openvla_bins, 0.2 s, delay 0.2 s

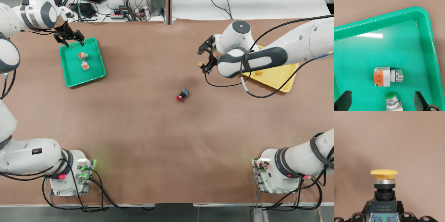R 232 -237 963, -13 24 96, 67 -70 26, 35. L -561 -401 1032, 1 34 94, 99 -10 3, 85. Camera 934, -1 -34 -94

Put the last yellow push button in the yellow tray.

152 125 128 127 129 128 0 128 128 128 128 128 128 255
